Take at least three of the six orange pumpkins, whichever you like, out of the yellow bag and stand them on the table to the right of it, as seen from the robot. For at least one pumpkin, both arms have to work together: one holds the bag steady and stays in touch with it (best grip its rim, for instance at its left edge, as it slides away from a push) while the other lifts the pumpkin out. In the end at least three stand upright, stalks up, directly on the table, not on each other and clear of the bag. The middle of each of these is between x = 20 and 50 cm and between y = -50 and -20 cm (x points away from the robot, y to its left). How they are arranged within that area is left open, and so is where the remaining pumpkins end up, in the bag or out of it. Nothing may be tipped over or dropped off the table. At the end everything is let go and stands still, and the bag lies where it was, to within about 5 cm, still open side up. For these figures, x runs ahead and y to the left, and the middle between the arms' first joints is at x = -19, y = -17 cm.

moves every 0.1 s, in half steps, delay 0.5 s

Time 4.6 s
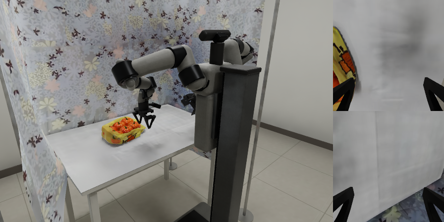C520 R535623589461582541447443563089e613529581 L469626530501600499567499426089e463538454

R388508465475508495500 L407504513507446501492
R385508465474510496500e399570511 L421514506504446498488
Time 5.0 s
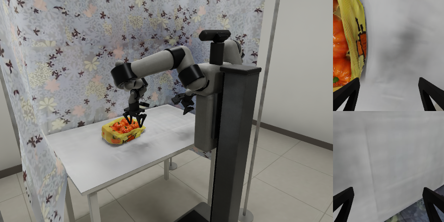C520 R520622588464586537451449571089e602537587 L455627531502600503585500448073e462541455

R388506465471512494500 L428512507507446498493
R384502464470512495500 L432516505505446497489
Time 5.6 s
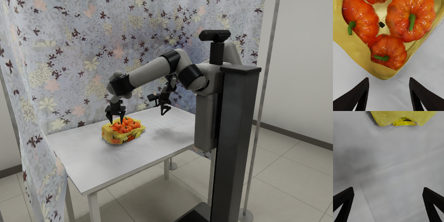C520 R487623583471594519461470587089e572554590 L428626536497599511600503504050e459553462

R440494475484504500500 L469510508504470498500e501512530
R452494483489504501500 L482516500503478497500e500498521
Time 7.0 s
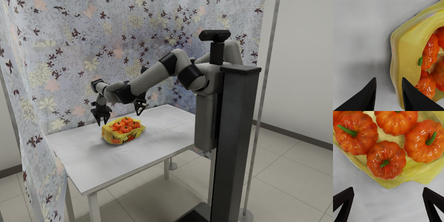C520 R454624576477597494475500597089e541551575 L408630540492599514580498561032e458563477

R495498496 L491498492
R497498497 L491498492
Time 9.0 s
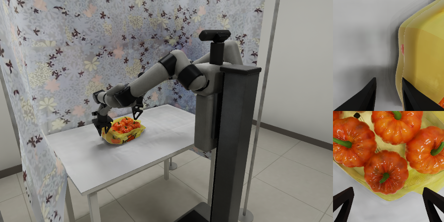C520 R450631574476597495477499597089e535553570 L408644536490598514578499563032e459566475

L507508504498502499482e499488507
L505504504
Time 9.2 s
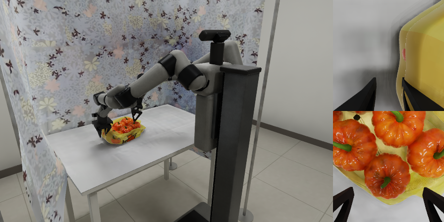C520 R449633574476597496477498597089e534554569 L408646536490598515578499563032e459567475

L506504505
L508504506
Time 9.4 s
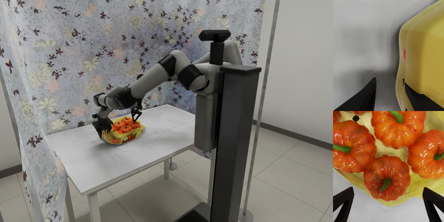C520 R448633573476597496478499597089e534554568 L409648536490598514577499563025e460567476

L508504506
L508504506
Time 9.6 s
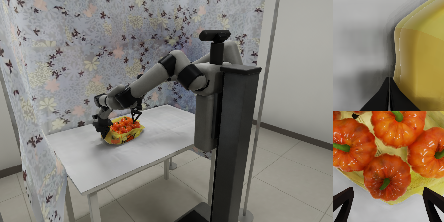C520 R448634573476597496478499597089e534555568 L409649536490599513578500563001e460567476

L508504506
L508504506
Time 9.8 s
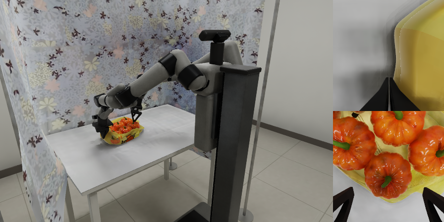C520 R448633573476597496478499597089e534555568 L408649536489599513578500563001e459566477

L508504506
L507504504
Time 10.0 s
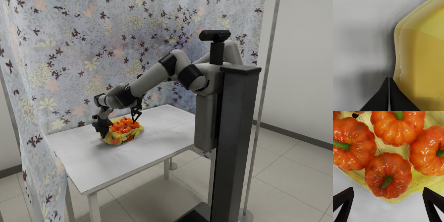C520 R448634573476597495478499598089e534555568 L408649536489599513578500563001e459566477

L504504501
L503504500
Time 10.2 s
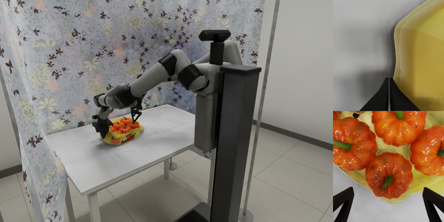C520 R448634573476597495478499598089e534555568 L408649536490599513578500563001e459566477

hold
L504502501
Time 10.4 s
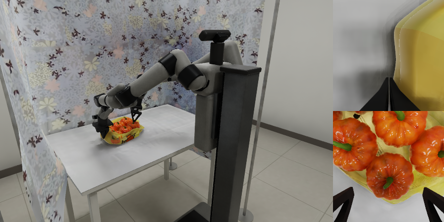C520 R448634573476597495478500598089e534555568 L409649536490599513578499563001e459566477

L504502501
hold
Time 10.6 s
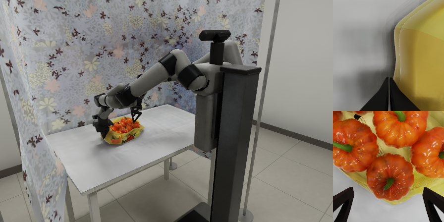C520 R448634573476597495478500598089e534555568 L409649536490599513578499563001e459566477

R499516502
R497532503
R497548500
R495554496
R497548492
R498540490
R495524490
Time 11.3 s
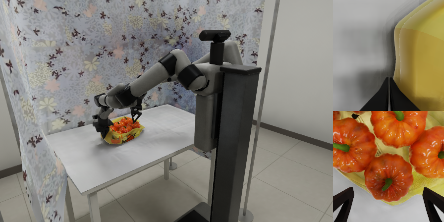C520 R448636574476597495478499598089e533555567 L409649536490599513578499563001e459566477

R497514492
R497504495500498500477
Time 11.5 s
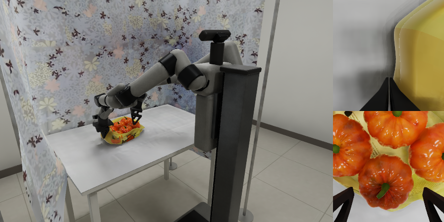C520 R448640575476597495479499598089e532557566 L409649537490599514578499563001e459566477

R497502495500498500477
R495500496502500501489
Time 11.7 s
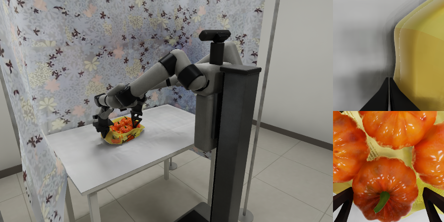C520 R448645575476597495479500598089e531559564 L409649537490599514578499563001e459566477

R495498496502500501490
R497498497500500500490
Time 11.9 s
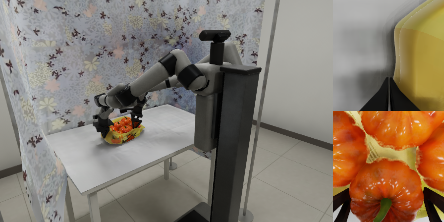C520 R448648574476597495479500598089e531560563 L409649537490599514578499563001e459566477

R497498497500500500490
R497498497
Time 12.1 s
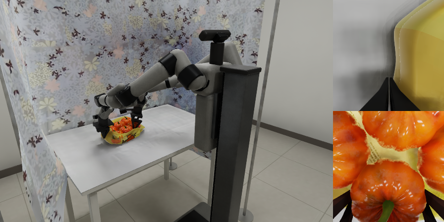C520 R448648574476597495478500598077e530560563 L409649537490599514578499563001e459566477

hold
hold
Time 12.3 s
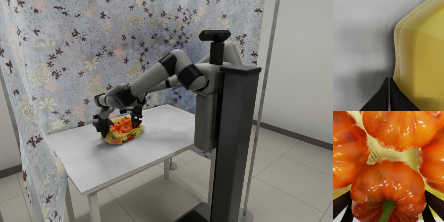C520 R448648574477597495478500598076e530560562 L409649537490599514578499563001e459566477

hold
hold
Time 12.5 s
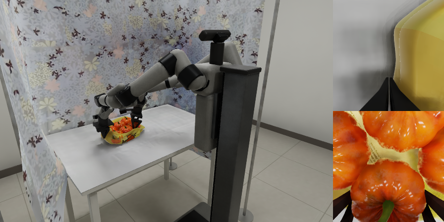C520 R448648574477597495478500598076e530560562 L409649537490599514578499563001e459566477

hold
R500482500
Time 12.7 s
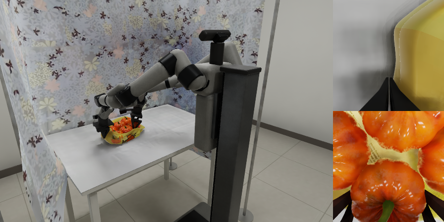C520 R448648574477597495479500598076e530560562 L409649537490599514578499563001e459566477

R503468505
R513440516
R527426536
R555432568506508500490
R579444589506512500490
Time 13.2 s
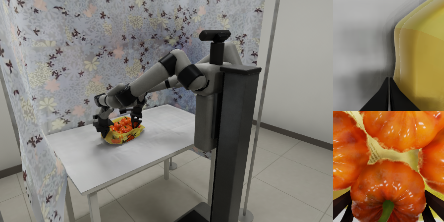C520 R448648573476597495478500598076e530560562 L409649537490599514578499563001e459566477

R601478607504516498490
R606504614503520497490
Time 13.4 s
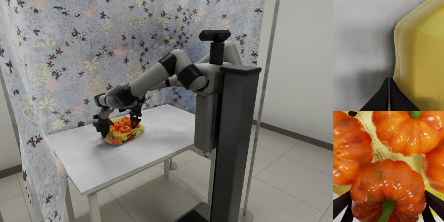C520 R447644571476597492477502597076e531558564 L409649537490599514578499563001e459566477

R605514611503520497490
R602514603501518498490
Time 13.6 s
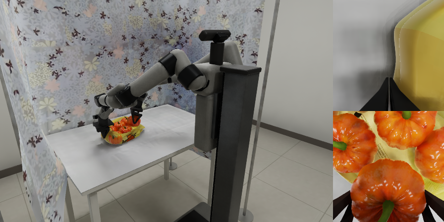C520 R450636574475597493477501597076e536556570 L409649537490599514578499563001e459566477

R599512597501516498490
R603514595501516498490
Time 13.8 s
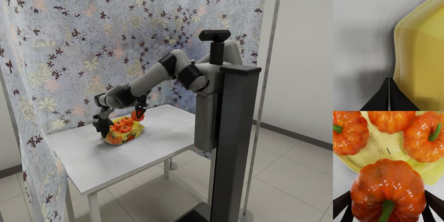C520 R457631581474596494480501598076e544554577 L409649537490599514578499563001e459566477

R604514591498516499490
R601512591498516499490
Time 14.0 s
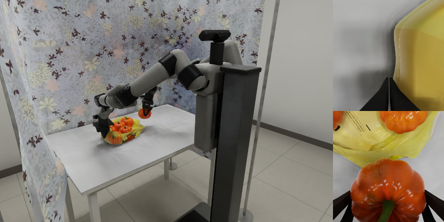C520 R467631592475597497487500599076e552553583 L409649537490599514578499563001e459566477

R593522585500514500490
R586530578501512498490
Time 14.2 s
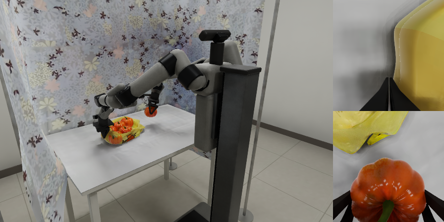C520 R476632602475597499492499600076e560553587 L409649537490599514578499563001e459566477

R561548549500508497490
R539560528
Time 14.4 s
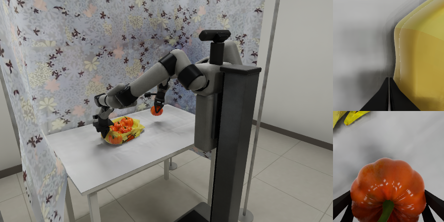C520 R486633611475597500498499600076e568551589 L409649537490599514578499563001e459566477

R518556507
R505546497
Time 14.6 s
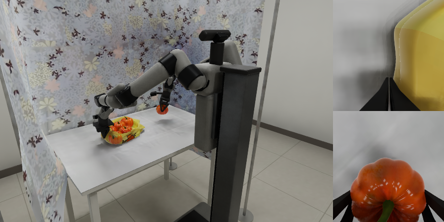C520 R495634619475597501503500600076e574550591 L409649537490599514578499563001e459566477

R498528496
R500518497
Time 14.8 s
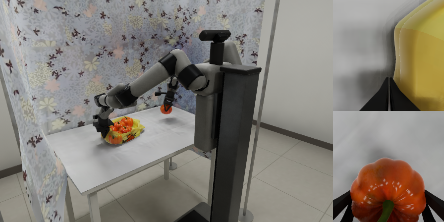C520 R502637626475597502506499600076e578550592 L409649537490599514578499563001e459566477

R501508498500500500514
R500504500500500500515
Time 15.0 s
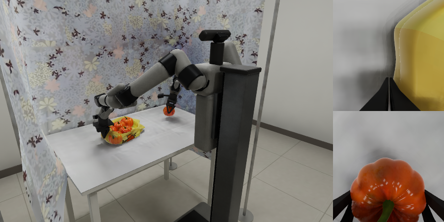C520 R506643629476597503508499600076e579552592 L409649537490599514578499563001e459566477

R500502500500500500511
hold
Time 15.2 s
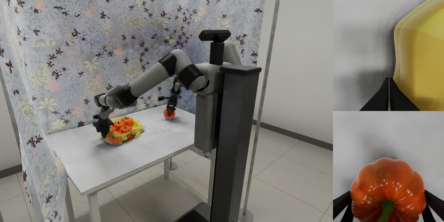C520 R506647629476597503508499600076e578554591 L409649537490599514578499563001e459566477

hold
hold
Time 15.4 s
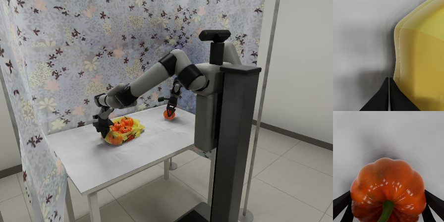C520 R506648629476597502508500600078e578555591 L409649537490599514578499563001e459566477

R502486501 L500500500500500500529
R502468501 L500500500500500500529
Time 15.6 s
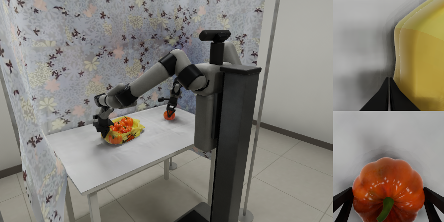C520 R506648629476597502508500600088e578555591 L409649537490599514578499563001e459566477

R505434507 L500498500500500500521
R514408514
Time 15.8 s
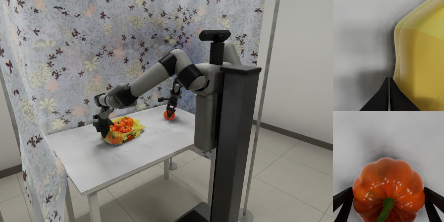C520 R506648629476597502508500600089e578555591 L409649537490599514578499563001e459566477

R542414543 L499480502
R565434566 L499464502
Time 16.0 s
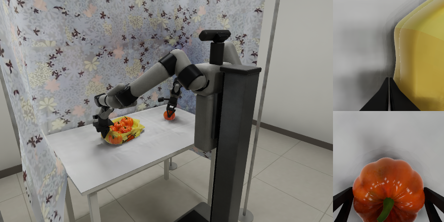C520 R506648629476597502508500600089e578555591 L409649537490599514578499563005e459566477

R575464572 L497432503500502503500
R569480564 L495406506500504503500e491434489
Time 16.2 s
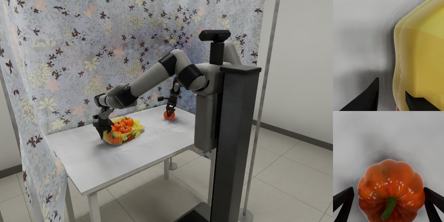C520 R505645628475597502507500600089e578553591 L409649537491599514578499563027e459566477

R547488543 L511414552503520505529e494438519
R535492530 L525432595505534507529
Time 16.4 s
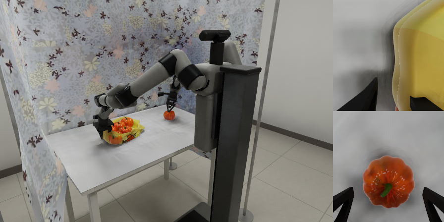C520 R506635629475597501507500600089e581548592 L410649537491599514578498563029e459566477

R523492522 L542466617506542505535
R518494516 L555498623506544502521
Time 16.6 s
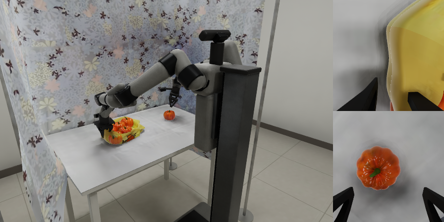C520 R512630636475597501507500600089e584543592 L411645538492599515578497562029e459564476

R511496509 L545514596504536501519
R508496506 L532512577503528503510
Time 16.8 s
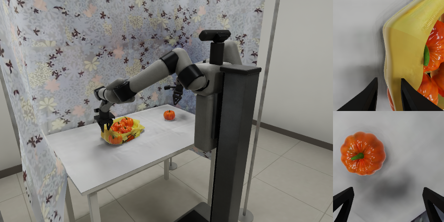C520 R518629641475597502507500600089e587542592 L412637539492599515580497560035e458559476

R506498505 L520508559503520503510
R505498504 L512504547503516503505
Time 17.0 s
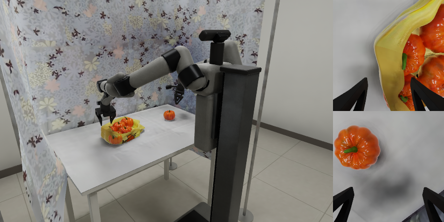C520 R520628643475597502507500600089e588541591 L413630549491598518587499549060e458555480

R506498502 L510504532503512503500
R504498501 L504502520500508503500
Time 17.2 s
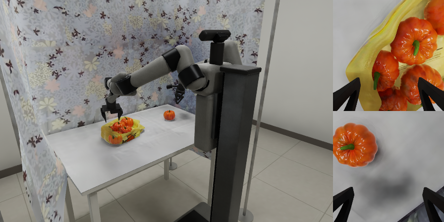C520 R521628644475597502507500600089e588541591 L419631560494598521593498536076e460556487

R506498502 L499500507
R506498502 L499496504
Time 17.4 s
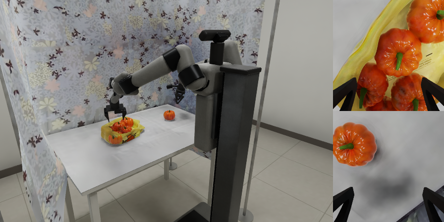C520 R521628645475597502507500600089e588541591 L422633566496598522596498528084e461556491

R506498502 L497496503
R506498502 L496498502
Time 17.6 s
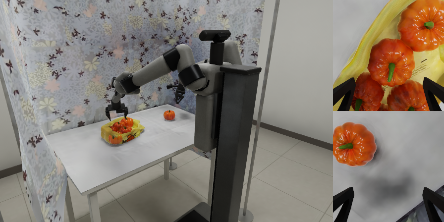C520 R521628645475597502507500600089e588541591 L424634570497597523597497523087e462556494

R505498504 L497498503
R506498502 L497498503
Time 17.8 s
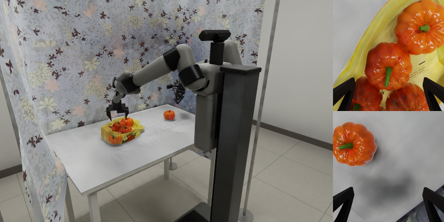C520 R521628645475597502508500600089e588541591 L424634572497597523598498522087e462556495

R504498501 L497498503
R504498501 L496498502
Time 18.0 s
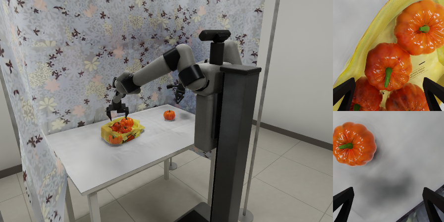C520 R521628645476597502508500600089e588541591 L424634572497597523598498521087e462556496

R506498502 L496498502
R505498504 L496498502
R503498503 L497498503
L497498503
L499498502
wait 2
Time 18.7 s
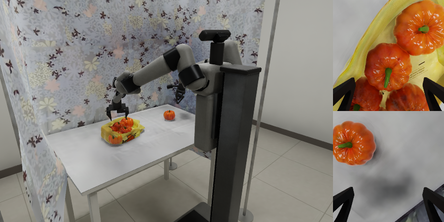C520 R522628645476597502508500600089e588541591 L424634572497597523598498521087e462556496

L497514500
L496530502
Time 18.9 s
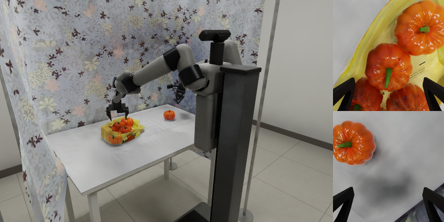C520 R522628645476597502508500600089e588541591 L424634572497597523598498521087e462556496

L499548502
L504560501
L506554500
L504542501
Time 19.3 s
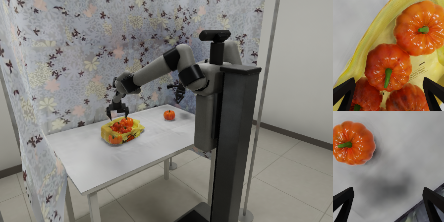C520 R522628645476597502508500600089e588541591 L424634572497597523598498521087e462556496

L503526503
L503516503
